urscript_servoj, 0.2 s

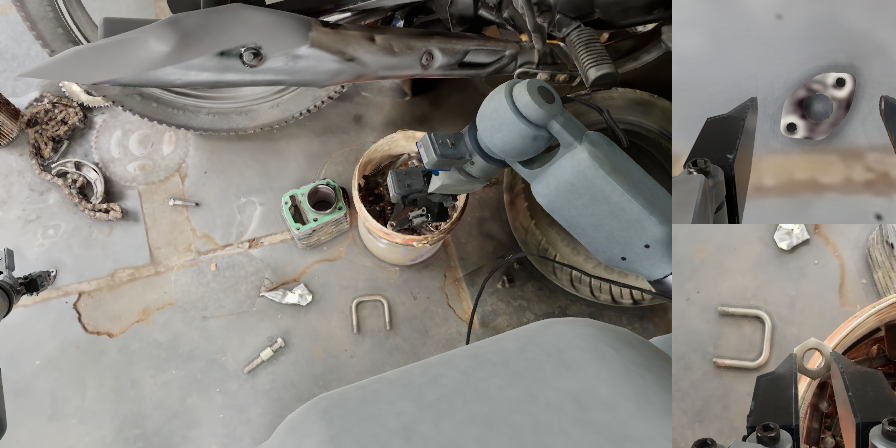R joints -53 47 10 111 -18 -38 -87, 332 -137 282, -4 46 -89, 99 -9 -10, 14. L joints 42 -44 1 -46 -39 32 21, 502 534 48, 42 -3 -91, -7 -100 0, 50. Camera 111 35 1190, 26 -8 -96, -31 -95 0
servoj([-0.9315, 0.8222, 0.1666, 1.9450, -0.3229, -0.6683, -1.5266]) # right
rq_move(219) # right
servoj([0.7398, -0.7680, 0.0154, -0.8021, -0.6736, 0.5524, 0.3626]) # left
rq_move(130) # left

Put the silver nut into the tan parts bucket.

servoj([-0.8329, 0.7639, 0.0831, 1.8516, -0.2724, -0.6020, -1.5003]) # right
rq_move(255) # right
